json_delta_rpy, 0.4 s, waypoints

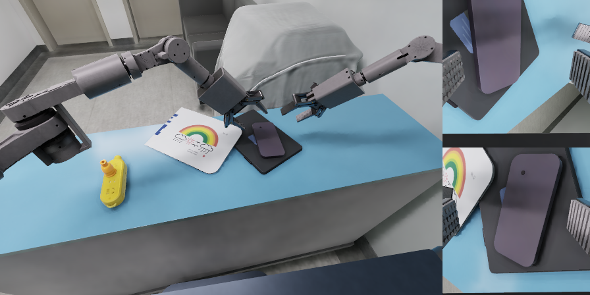R 545 -295 119, 28 62 -74, 21 -79 -58, 78. L 546 -179 118, 0 -69 -72, -2 -72 69, 79. Base. Head -8 48. Camera 58 -7 556, 66 -9 -75, -14 -99 -1

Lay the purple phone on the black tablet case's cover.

{"done": true}
